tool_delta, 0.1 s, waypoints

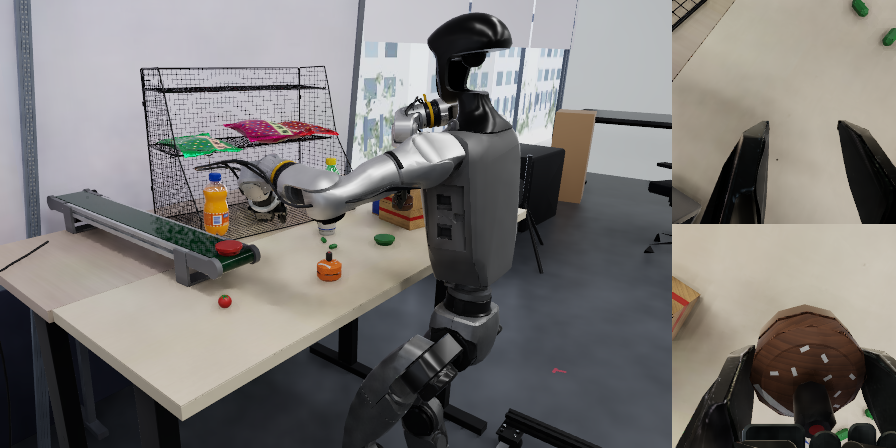R 164 342 1197, 1 100 -3, -29 -3 -96, 52. L -128 339 1037, 11 71 70, 99 1 -16, 35. Camera 443, 0 32 95, 100 -1 0

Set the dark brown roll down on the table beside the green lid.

R535477550501499486459 L500500500500500501501
